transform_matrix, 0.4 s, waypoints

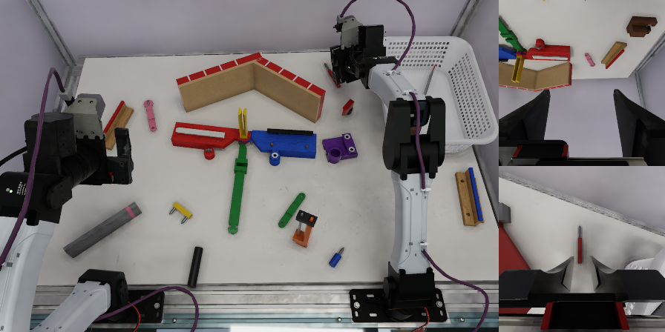R 628 -243 50, 74 25 -62, 35 -94 3, 34. L 226 285 249, 75 -7 -66, 9 100 0, 88. Camera -177 -14 929, 50 3 -87, 0 -100 -3
right matrix: 0.573 0.347 0.742 0.628 0.239 -0.937 0.254 -0.243 0.784 0.032 -0.620 0.050; gripper: 0.034
left matrix: -0.654 0.089 0.751 0.226 0.055 0.996 -0.070 0.285 -0.755 -0.004 -0.656 0.249; gripper: 0.088

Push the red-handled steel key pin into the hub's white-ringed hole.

right matrix: 0.609 0.342 0.716 0.621 0.246 -0.939 0.240 -0.243 0.754 0.030 -0.656 0.025; gripper: 0.033
left matrix: -0.655 0.088 0.750 0.226 0.055 0.996 -0.069 0.285 -0.754 -0.004 -0.657 0.249
